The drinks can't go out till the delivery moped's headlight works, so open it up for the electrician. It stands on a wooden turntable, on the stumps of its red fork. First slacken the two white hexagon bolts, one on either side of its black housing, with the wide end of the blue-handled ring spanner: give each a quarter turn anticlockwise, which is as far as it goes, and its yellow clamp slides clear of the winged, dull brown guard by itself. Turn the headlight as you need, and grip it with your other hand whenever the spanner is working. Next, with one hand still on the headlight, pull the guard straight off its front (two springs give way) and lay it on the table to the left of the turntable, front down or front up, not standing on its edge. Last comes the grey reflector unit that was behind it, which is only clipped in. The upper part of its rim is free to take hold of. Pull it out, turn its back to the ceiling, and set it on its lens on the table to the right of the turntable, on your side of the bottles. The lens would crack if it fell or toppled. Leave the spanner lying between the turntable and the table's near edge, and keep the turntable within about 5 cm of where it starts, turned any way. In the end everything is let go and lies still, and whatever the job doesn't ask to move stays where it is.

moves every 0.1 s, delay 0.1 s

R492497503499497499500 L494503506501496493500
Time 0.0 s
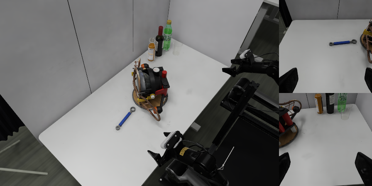C552 R626702459433547557568510572100 L522703345437553557566500575100

R484495505499494499500 L489506511501492487500
R476492507499492499500 L484509516502489481493
R472489509500491499500 L482509519503487480493
R466489509499490499493 L481509521504486480492
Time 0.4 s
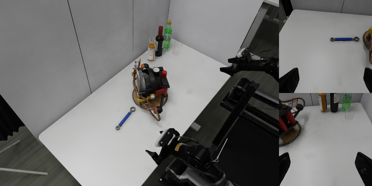C552 R622702461431550552564510576100 L519706348440562550559492580095

R462488508500489499493 L481508521505486480495
R460488507500489499494 L481508522505486480494
R459488505500489499500 L481508522505485481500
R458489504500489499500 L481509523505484481495
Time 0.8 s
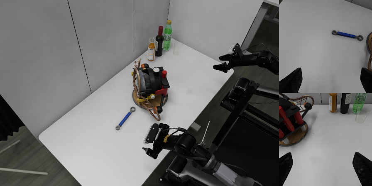C552 R610700463427554543555510583092 L514711354450575543542478588086

R457490502501489500500 L480510523504484481500
R457491502501490500495 L479511523503484482494
R458491502501492500495 L480512525504484482495
R458491502501493499495 L481513527504483482494
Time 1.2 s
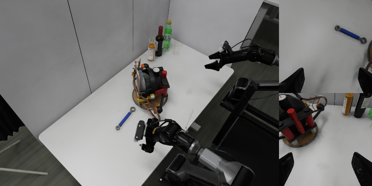C552 R597699463424556532544510589088 L508716360461585536521469593079

R458492501502493499500 L481514528504483482500
R458493500502493500500 L481515529504483482494
R458493499502493500500 L481516530504483482500
R458493498502493500500 L482517531504482482494
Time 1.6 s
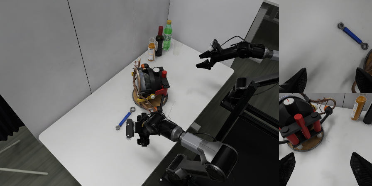C552 R584698463423558526537509592084 L503722368474591532496466594072

R457493497502493500500 L482518532503482482500
R457495496503493500494 L482518532503482482494
R457496495503493500494 L482519533503482482500
R457496495503494501495 L483520534503481482494
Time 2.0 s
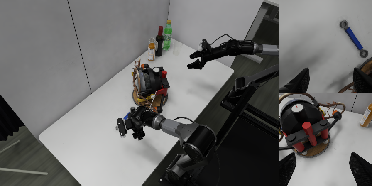C552 R571698461423560520530507595080 L498729377489595529472469591064

R458496495502494501500 L484521534502481482500
R458495495502494501500 L485522533502481481494
R458496494502494501500 L486523533502481481500
R458498492503494501495 L488523532502481481494
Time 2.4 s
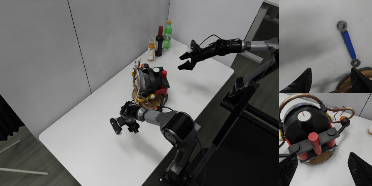C552 R558699460423562516524505597077 L492737388501595530448475582057

R458498491503494501495 L489523531501482481500
R470498494502496502500 L493515521501487486500
R475498496502497502500 L494513519501489487500
R479498496502497502500 L494512518501489488500
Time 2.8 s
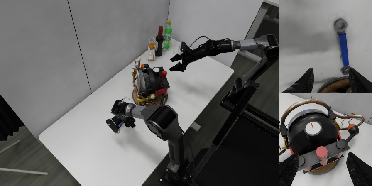C552 R547700457423562512519504598072 L488744397512594532431485571052

R479497496502497502500 L494513518501489488500
R483497497502498502500 L496509514501491491500
R485497497 L497507511501493492493
R487497498501498501500 L498506510501494493493
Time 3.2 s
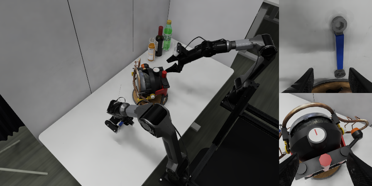C552 R542701456422562511517503599072 L486748402518592534423492564050

R487497498 L498506509500494493500
R489497498 L498506509500495493500
R490498498501498501500 L498505508500495493500
R490498497 L499505508501495494500
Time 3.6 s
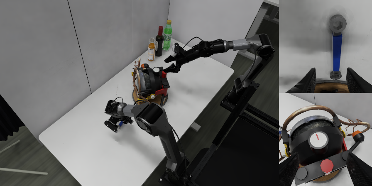C552 R539701456422562511516502599072 L485751404521591535420496559045

R490498497 L499505507501495494500
R492498497 L499503506501496495500
R494497498 L500501504500498496500
R495497499 L500499503
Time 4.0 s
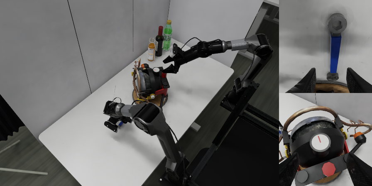C552 R537701455422562510514502599072 L484753406523590536417499556045

R495496499 L501499502
R496497499
R496497500
R497497500
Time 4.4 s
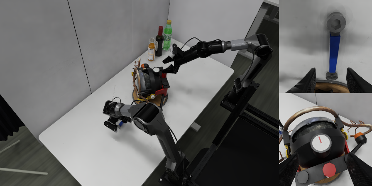C552 R537701455422562510514502599072 L484753406524590536417500556045

R497497500
R499498500
hold
hold
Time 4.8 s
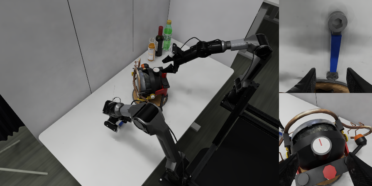C552 R536700455422561510514502599072 L485753406525590536417501556045

hold
R491506500500500500493 L498508502501500500495
R484510499500500500493 L496515504501500500495
R481512499 L495518505502501501500
R484510500 L494516504
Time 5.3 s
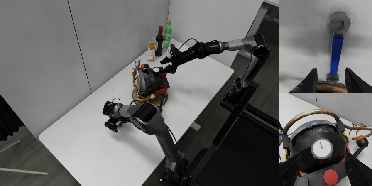C552 R533702454422561510514502599066 L485755407527589536417503555041

R487508501 L495512503502501503500
R489506501 L496510502
R491506501 L497509501
R492505501 L498509500
